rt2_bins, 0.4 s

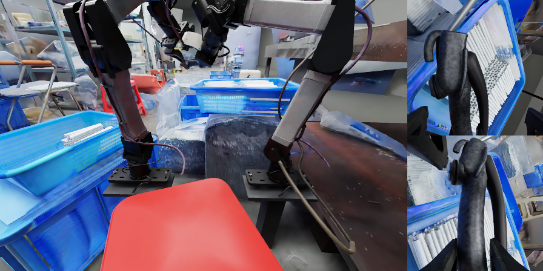R 268 26 677, 82 28 -50, 57 -36 74, 26. L 295 86 712, 57 -44 -70, 53 -46 72, 80. Camera -427 -3 704, 89 4 -45, 4 -100 0

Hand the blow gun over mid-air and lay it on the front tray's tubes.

0 145 96 119 156 141 92 255 123 130 136 128 127 127 27
